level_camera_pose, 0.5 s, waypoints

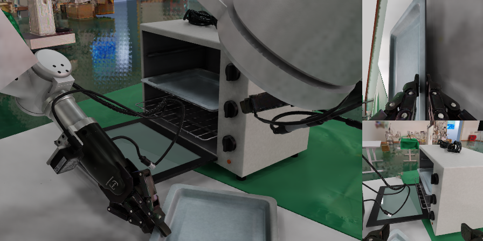R 149 239 656, -41 47 78, 89 0 46, 119. L -36 453 586, 65 57 -50, -61 79 11, 11. Camera 485, 0 38 93, 100 0 0
R537560414459547578589500546119 L491613397565557450439579511011

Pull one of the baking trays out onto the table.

R537559414460547578589500546119 L492614396565557450439579511026
